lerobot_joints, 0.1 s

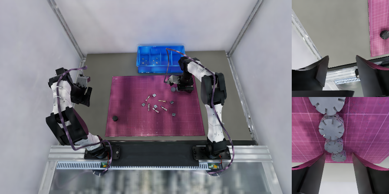R joints 14 132 106 -64 0 -77, 428 -231 16, -2 1 -100, 100 2 -2, 61. L joints 25 86 74 -67 11 39, 258 418 146, 23 -8 -97, -26 -97 2, 62. Camera -156 14 957, 48 4 -88, 1 -100 -4
{"right_j1.pos": 13.7, "right_j2.pos": 132.2, "right_j3.pos": 105.8, "right_j4.pos": -64.5, "right_j5.pos": 0.2, "right_j6.pos": -76.9, "right_grip.pos": 72, "left_j1.pos": 25.1, "left_j2.pos": 86.4, "left_j3.pos": 73.8, "left_j4.pos": -67.3, "left_j5.pos": 10.5, "left_j6.pos": 39.2, "left_grip.pos": 73}

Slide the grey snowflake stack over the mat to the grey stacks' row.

{"right_j1.pos": 13.5, "right_j2.pos": 131.5, "right_j3.pos": 107.0, "right_j4.pos": -66.3, "right_j5.pos": 0.1, "right_j6.pos": -76.6, "right_grip.pos": 73, "left_j1.pos": 25.1, "left_j2.pos": 86.4, "left_j3.pos": 73.8, "left_j4.pos": -67.3, "left_j5.pos": 10.5, "left_j6.pos": 39.2, "left_grip.pos": 74}
